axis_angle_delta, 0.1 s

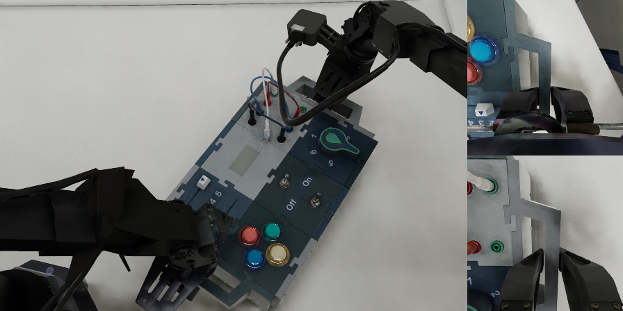R 458 -58 86, 4 17 -99, 92 -39 -3, 14. L 112 99 93, 1 0 -100, -92 39 0, 14. Camera -18 16 741, 45 9 -89, 20 -98 0

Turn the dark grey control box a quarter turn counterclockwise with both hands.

right position: 1.4 2.5 1.3; rotation: 0.20 -0.21 0.96 7.5; gripper: 0.0
left position: -0.9 -2.8 0.2; rotation: 0.00 0.01 1.00 6.8; gripper: 0.0
